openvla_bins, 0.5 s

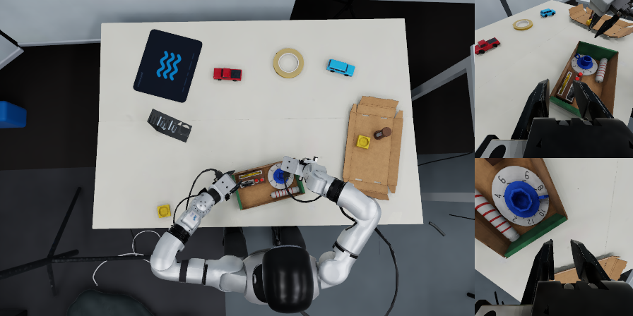R 231 25 1140, 0 -14 99, 24 -96 -14, 26. L -4 65 1103, 64 -50 58, 66 75 -9, 36. Camera 1222, 0 -11 -99

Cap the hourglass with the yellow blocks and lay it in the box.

155 109 132 170 141 184 82 128 128 128 128 128 128 111
